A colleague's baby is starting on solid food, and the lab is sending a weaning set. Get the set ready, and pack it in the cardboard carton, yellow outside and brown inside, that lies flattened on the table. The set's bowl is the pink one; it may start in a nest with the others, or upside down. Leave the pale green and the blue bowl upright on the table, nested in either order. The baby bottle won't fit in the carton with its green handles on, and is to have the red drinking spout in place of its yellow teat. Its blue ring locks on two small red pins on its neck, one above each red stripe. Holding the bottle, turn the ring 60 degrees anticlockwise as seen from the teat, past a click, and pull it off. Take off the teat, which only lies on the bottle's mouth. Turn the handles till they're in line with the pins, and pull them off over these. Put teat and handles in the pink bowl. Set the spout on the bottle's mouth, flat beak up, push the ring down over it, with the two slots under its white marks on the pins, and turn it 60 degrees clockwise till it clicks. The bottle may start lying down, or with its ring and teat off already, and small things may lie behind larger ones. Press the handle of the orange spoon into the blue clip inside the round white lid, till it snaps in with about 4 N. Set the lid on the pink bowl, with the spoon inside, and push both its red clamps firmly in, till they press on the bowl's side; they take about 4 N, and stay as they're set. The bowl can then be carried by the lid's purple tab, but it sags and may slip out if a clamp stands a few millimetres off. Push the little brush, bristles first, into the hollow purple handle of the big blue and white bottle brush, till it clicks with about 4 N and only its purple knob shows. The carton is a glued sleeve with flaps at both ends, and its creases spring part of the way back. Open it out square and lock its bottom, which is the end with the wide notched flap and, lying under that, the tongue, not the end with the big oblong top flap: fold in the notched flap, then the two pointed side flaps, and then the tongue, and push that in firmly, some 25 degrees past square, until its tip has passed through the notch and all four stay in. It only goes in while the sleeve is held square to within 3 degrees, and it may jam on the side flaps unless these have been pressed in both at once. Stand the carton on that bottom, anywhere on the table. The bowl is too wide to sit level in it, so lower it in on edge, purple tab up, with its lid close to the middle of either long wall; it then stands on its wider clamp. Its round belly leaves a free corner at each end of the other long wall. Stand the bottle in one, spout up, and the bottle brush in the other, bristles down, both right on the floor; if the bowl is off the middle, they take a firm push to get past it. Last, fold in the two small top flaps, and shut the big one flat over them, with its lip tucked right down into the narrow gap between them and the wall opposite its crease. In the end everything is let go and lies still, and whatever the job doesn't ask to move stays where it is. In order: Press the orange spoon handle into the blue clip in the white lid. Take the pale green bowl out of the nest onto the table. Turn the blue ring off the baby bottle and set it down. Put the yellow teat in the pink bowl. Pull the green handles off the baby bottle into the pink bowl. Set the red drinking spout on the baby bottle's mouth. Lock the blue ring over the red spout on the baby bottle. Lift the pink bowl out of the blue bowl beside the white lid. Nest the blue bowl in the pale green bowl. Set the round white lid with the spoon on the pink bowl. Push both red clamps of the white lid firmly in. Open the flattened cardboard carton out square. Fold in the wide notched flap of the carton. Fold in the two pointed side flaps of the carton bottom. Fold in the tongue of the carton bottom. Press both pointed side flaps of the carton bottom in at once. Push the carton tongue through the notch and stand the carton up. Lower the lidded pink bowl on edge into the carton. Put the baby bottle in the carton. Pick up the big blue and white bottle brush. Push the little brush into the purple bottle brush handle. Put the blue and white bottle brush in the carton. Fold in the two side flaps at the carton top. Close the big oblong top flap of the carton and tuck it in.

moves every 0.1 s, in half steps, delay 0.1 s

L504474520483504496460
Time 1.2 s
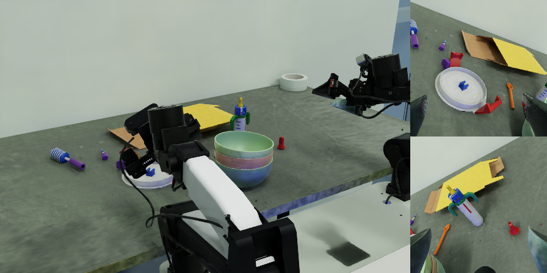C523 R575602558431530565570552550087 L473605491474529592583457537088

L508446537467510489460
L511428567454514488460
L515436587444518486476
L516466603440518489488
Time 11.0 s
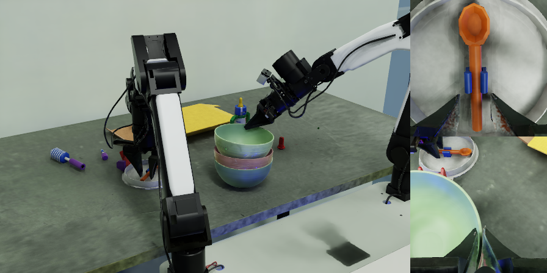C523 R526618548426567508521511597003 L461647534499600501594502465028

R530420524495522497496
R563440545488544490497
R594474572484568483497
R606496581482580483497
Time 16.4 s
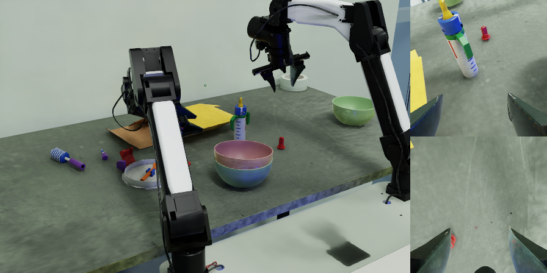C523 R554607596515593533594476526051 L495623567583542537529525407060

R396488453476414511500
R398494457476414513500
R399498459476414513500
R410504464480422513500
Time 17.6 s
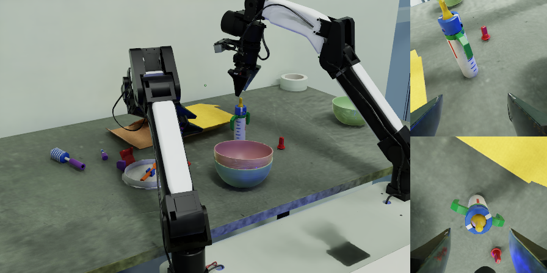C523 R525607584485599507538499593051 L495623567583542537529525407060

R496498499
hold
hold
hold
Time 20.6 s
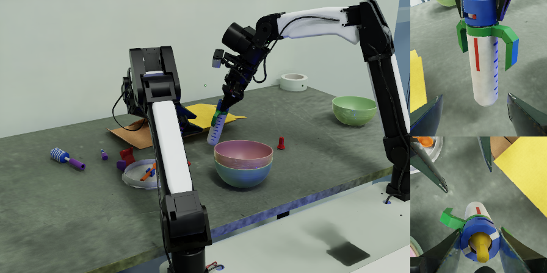C523 R511611566456589515512489599032 L495623567583542537529525407060

R499494506
R499494504
R497494505
R497494505
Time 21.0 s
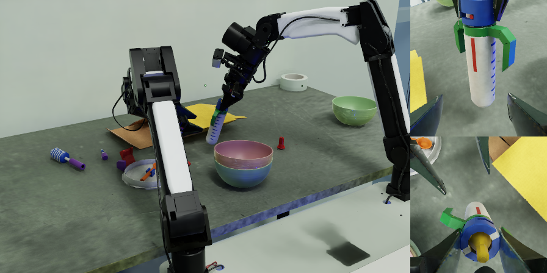C523 R511611567456588516512488599032 L495623567583542537529525407060

R499496504
hold
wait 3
L520508506497500497500
L539514510494498493500
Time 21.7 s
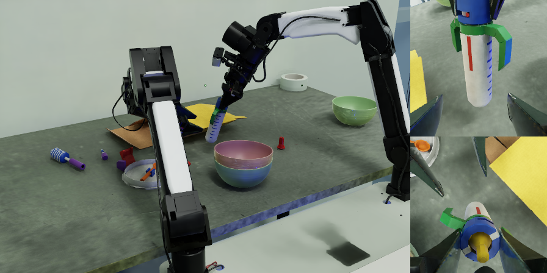C523 R511611567455588517513488598032 L495623567583542537529524407060

L551518516494500493500
L545514519
L537516519
L532524517
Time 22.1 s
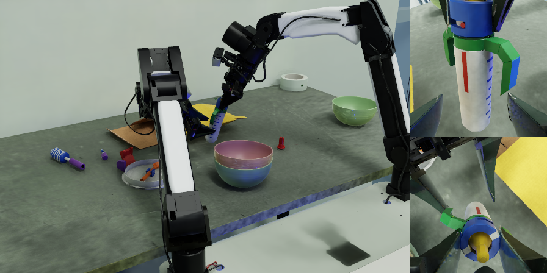C523 R511611567455588517513488598032 L504625569584540535529521407060

L519520512
L504514507
L495510505498496502460
L495510503498496502460
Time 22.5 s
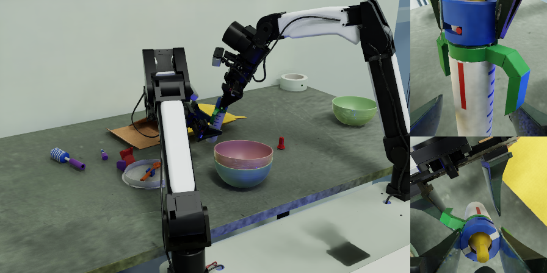C523 R511611567455588517513488598032 L508627571585539535529521407053

L495510503498498502460
L495508503498498502468
L495506503498498502468
L497506503498498502468
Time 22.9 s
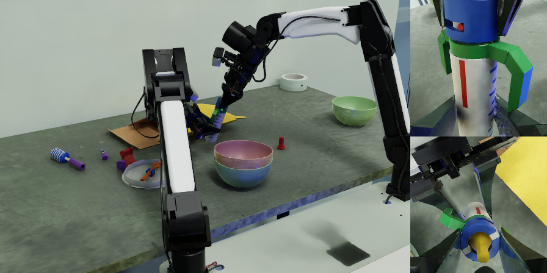C523 R511611567455588517513488598032 L508627571585540536530521407033

L496508501
L496506501
L496506501
L498506500
L498506500
L498506500
L498504500
L500504500
L500504500
L498504500
L498504500
L498504500
L500504500
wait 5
R500498498504484499490
R500498498509468496490
R497498497515446493490
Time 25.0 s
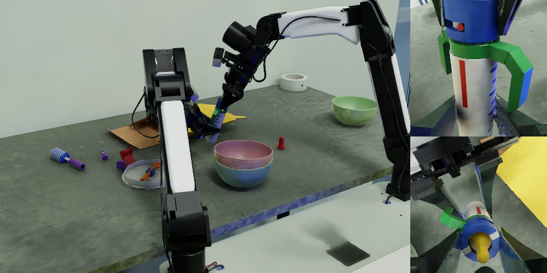C523 R511611568455588516508486599032 L508627571584540536529522407033

R497498497518432490490
R497498497520422489490
R499498496521420491490
R499498494519420492490
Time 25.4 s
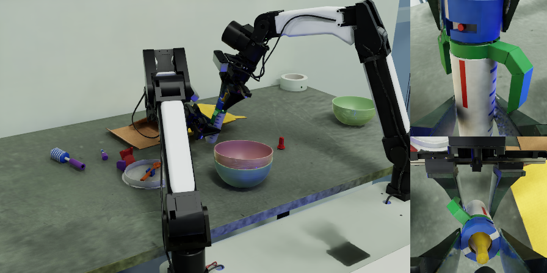C523 R511611568456590507467477592032 L508628571584541536530521407033

R499496494518422490490
R501496494515432493490
R501496494513444495490
R501496494505468497490
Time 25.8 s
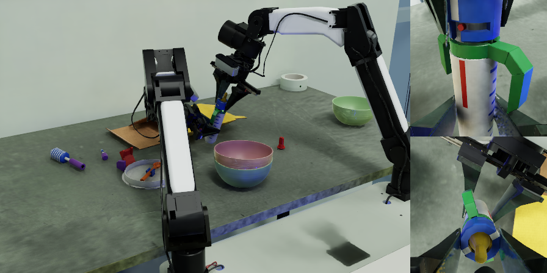C523 R511611568460592499430471566032 L507628571583541536530521407033

R501500494500486498490 L504494499
R510500490495494495490 L512474499508506490490
R517490486494498493490 L513470501510506490490
R519478486495498495490 L509474502508504492490
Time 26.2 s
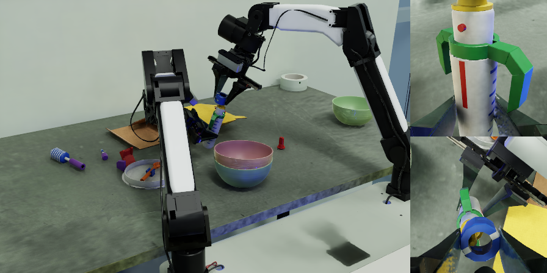C523 R510607569459591498425467557032 L506631571582543536531519407033

R521474485495498495490 L504482501
R515488486495498495490 L500490500
R514504489492500493490 L500496500
R510514490492500493490
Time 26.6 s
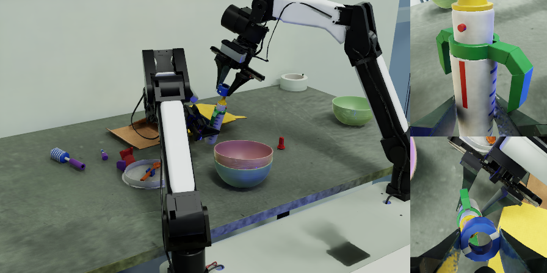C523 R511601568458591499425466557032 L507628571584540536530521407033

R508514490492500493490
R508516490492500493490
R508516490492500493490
R507514492495500495490
